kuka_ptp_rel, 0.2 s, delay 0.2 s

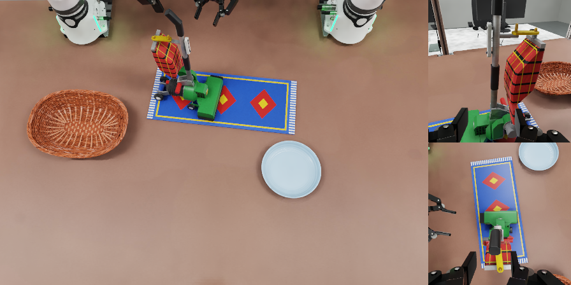R joints -52 45 127 -114 -35 99 6, 288 -114 472, 6 26 -96, 98 -22 0, 46. L joints -65 0 -29 -139 90 121 -137, 166 -21 267, 83 -39 -39, -42 -91 2, 59. Camera 844 27 1039, -33 -2 -94, -2 100 -2

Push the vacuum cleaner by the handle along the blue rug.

R: GRIP(45.5)
L: PTP_REL {A1 0.24, A2 0.07, A3 -0.24, A4 0.06, A5 -0.10, A6 -0.07, A7 0.17}
L: GRIP(60.1)
